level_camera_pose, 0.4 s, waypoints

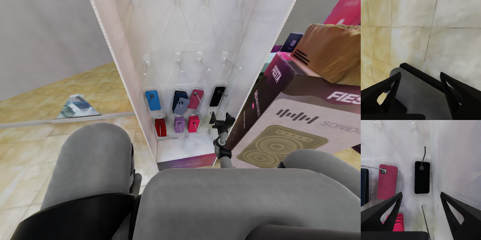R 254 441 478, 3 -33 94, 100 10 0, 88. L -297 869 -83, -15 87 -46, -31 40 86, 89. Base. Camera 168, 0 72 69, 100 0 0
R563610369503467594600510500088 L426717229485587454469540586089 B500500500

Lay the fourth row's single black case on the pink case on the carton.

R565608396503466594599513501090
